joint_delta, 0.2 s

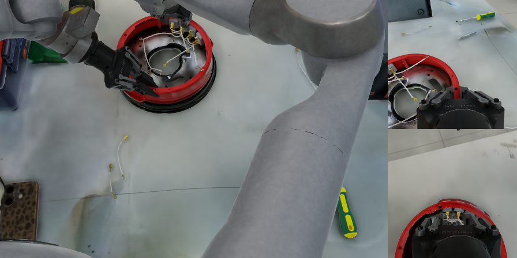R joints -162 -69 102 67 153 -17 59, 662 -134 78, 34 -8 -94, -30 -95 -3, 38. L joints 156 74 -72 -67 -77 -10 40, 489 -95 69, -14 -69 -71, -98 20 0, 14. Camera 9 -194 904, 42 2 -91, 1 -100 -2

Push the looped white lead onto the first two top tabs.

R518515506529512502521507 L501500502498501501497486
